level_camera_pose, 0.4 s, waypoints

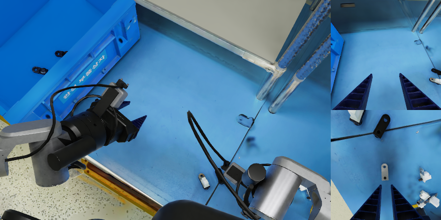R 239 1066 55, 1 100 1, 64 -2 77, 20. L -74 954 266, 57 64 51, 73 -13 -67, 56. Camera 1132, 0 96 27, 100 0 0
R560766264501600501564498577020 L482739316557564551573487433056

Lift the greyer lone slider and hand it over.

R560768264501600501564498577019 L481739316557564551573487433056
